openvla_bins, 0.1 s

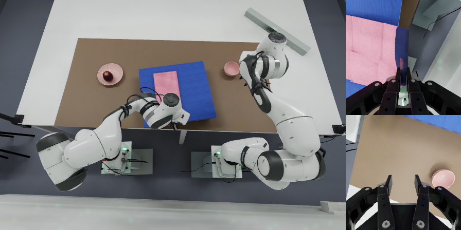R 416 -198 997, 1 32 95, -40 -87 30, 47. L -1 50 1034, 2 34 94, 32 89 -32, 12. Camera 1179, 0 -33 -94

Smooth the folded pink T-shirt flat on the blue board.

128 128 128 128 128 128 136 128 113 121 126 129 130 1
